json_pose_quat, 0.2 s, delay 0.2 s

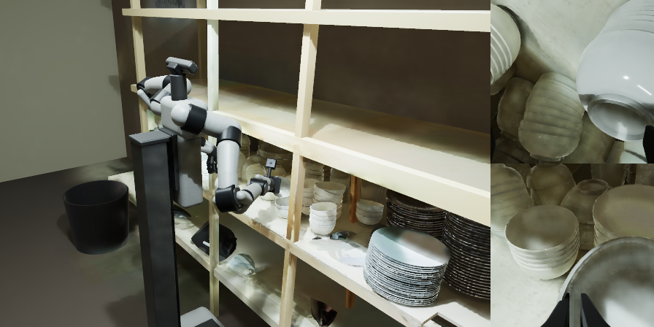R 397 -56 165, 75 59 -30, 61 -79 -6, 6. L 330 211 163, 56 -12 -82, -50 73 -45, 88. Camera -761 -1414 906, 56 75 -34, 80 -60 0
{"right": {"position": [0.397, -0.056, 0.165], "rotation": [0.212, -0.768, -0.243, -0.553], "gripper": 0.006}, "left": {"position": [0.330, 0.211, 0.163], "rotation": [0.254, -0.327, 0.896, -0.160], "gripper": 0.088}}

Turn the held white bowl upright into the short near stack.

{"right": {"position": [0.404, -0.065, 0.156], "rotation": [0.119, -0.787, -0.299, -0.526], "gripper": 0.000}, "left": {"position": [0.337, 0.230, 0.156], "rotation": [0.297, -0.271, 0.913, -0.069], "gripper": 0.090}}
